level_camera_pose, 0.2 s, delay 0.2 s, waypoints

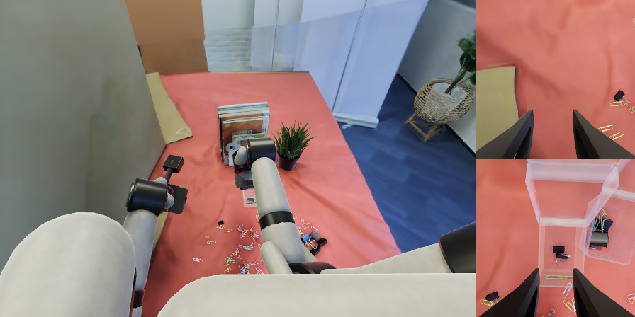R 37 587 466, -5 93 37, 99 0 14, 29. L -173 569 394, 14 84 53, 97 0 -26, 35. Base. Camera 693, 0 71 70, 100 0 0
R509647366495593537599500514029 L457642349514584553597500474035 B500500500

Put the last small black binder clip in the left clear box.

R506648361486592537593499538031 L457642349515584553597499474034
